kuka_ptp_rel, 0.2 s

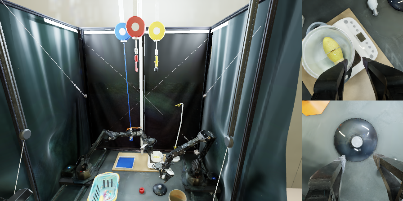R joints 4 -22 56 17 35 -37, -58 -207 92, -18 34 -92, 86 51 2, 49. L joints 29 37 -29 -33 64 69, 202 -95 135, -27 -50 -82, -86 51 -2, 25. Camera -999 -168 1026, 96 6 -28, 6 -100 1

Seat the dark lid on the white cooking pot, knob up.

R: PTP_REL {A1 0.05, A2 -0.03, A3 -0.12, A4 -0.11, A5 0.12, A6 0.17}
R: GRIP(50.3)
L: GRIP(26.4)
